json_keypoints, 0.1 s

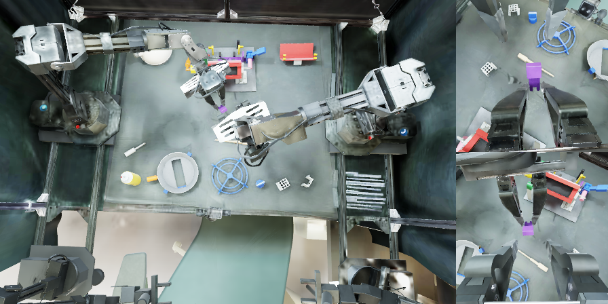R -30 -29 233, 45 27 -85, 51 -86 0, 38. L 14 7 177, -54 -41 -74, -56 83 -5, 15. Camera -291 -28 1016, 18 0 -98, 4 -100 0
{"right": {"points": [-84.5, -60.5, 335.2, -45.1, -3.4, 233.0, -15.3, -53.7, 233.1]}, "left": {"points": [78.4, 56.1, 265.0, 4.0, 21.3, 175.8, 23.6, -7.5, 177.5]}}

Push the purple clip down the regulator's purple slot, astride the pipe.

{"right": {"points": [-85.2, -55.1, 331.7, -44.2, 1.6, 230.0, -13.0, -47.3, 231.9]}, "left": {"points": [78.4, 56.0, 264.9, 8.2, 15.2, 175.9, 19.5, -1.3, 176.9]}}
